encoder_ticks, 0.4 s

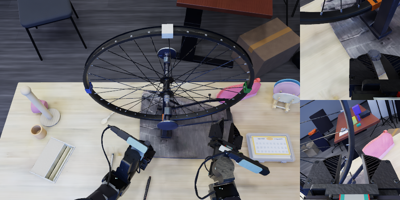R joints 11 63 26 39 29 24, 376 -263 265, 95 -31 5, -26 -87 -43, 45. L joints -32 80 30 20 -5 4, 350 47 91, 78 -37 -51, -49 -86 -12, 28. Camera 7 1 1117, 48 3 -88, 2 -100 -3
2174,2760,2346,2490,2381,2323,45,1679,2960,2390,2275,1986,2099,28

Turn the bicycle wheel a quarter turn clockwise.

2170,2759,2344,2477,2366,2308,46,1684,3083,2332,2526,2032,2036,22
